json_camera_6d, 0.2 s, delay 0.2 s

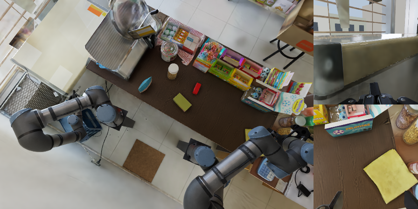R 654 180 982, 17 -4 99, 77 63 -10, 87. L -701 -108 1492, -21 -95 22, 98 -21 3, 2. Camera 1330, 0 -16 -99
{"right": {"position": [0.654, 0.180, 0.982], "rotation": [0.621, -0.771, -0.138, 0.766, 0.635, -0.103], "gripper": 0.087}, "left": {"position": [-0.701, -0.108, 1.492], "rotation": [-0.015, -0.217, -0.976, 0.978, -0.207, 0.031], "gripper": 0.002}}

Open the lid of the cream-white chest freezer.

{"right": {"position": [0.654, 0.179, 0.981], "rotation": [0.621, -0.772, -0.138, 0.766, 0.634, -0.103], "gripper": 0.088}, "left": {"position": [-0.708, -0.114, 1.487], "rotation": [-0.008, -0.192, -0.981, 0.978, -0.207, 0.033], "gripper": 0.000}}
